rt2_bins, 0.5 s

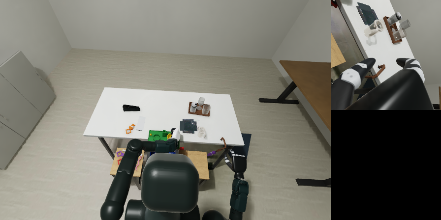R 396 -389 202, 86 32 -39, 50 -40 77, 34, tips 9 70 188, 24 123 187, 7 87 132, -14 98 127, -34 112 121. L 538 -14 68, 36 37 -86, 72 -69 1, 61, tips 8 88 190, -2 149 195, 15 94 146, 37 102 140, 57 114 132. Camera -41 1 1134, 62 4 -78, 10 -99 2

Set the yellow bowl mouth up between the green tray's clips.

0 128 128 128 128 128 128 155 128 127 128 128 129 128 128 128 128 128 128 128 128 128 128 128 127 129 127 129 130 65 128 126 129 127 131 128 128 128 128 128 128 128 128 128 128
